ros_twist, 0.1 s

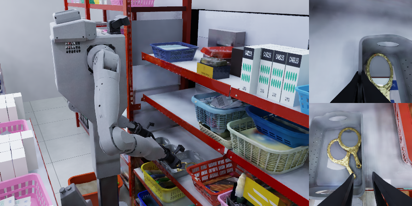R 389 -291 100, 69 18 -70, 11 -98 -14, 32. L 409 168 48, 77 -4 -64, 9 -98 17, 5. Camera -302 -1632 1050, 35 87 -34, 93 -37 0

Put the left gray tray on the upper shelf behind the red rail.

right_twist: {linear: {x: 0.000, y: 0.000, z: 0.000}, angular: {x: 0.00, y: 0.00, z: 0.00}}
right_gripper: {position: 0.033}
left_twist: {linear: {x: -0.003, y: -0.003, z: 0.014}, angular: {x: -0.01, y: -0.03, z: 0.01}}
left_gripper: {position: 0.000}
